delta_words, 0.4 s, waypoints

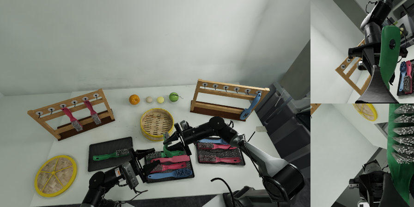R 39 633 269, -91 34 -22, 40 64 -66, 25. L -16 602 210, 91 -13 39, 37 66 -65, 45. Camera 926, -2 79 62, 100 2 0

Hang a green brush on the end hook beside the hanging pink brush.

R left 2 up 3 near 2 tipleft 1 close 12 L right 42 up 6 away 20 tipaway 1 tipright 1 open 1
